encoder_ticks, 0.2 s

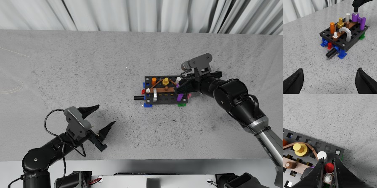R joints 23 84 -72 1 42 -1, 366 -113 142, 60 27 -75, 41 -91 0, 11. L joints 16 42 -33 -64 62 80, 213 176 160, 68 -63 -37, -69 -72 -4, 70. Camera 61 52 740, 37 0 -93, 2 -100 0
2314,3008,1224,2054,2527,2041,11,2229,2521,1673,1322,2756,2960,70

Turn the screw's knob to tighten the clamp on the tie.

2323,2967,1268,2050,2527,2045,0,2229,2521,1673,1322,2756,2960,70
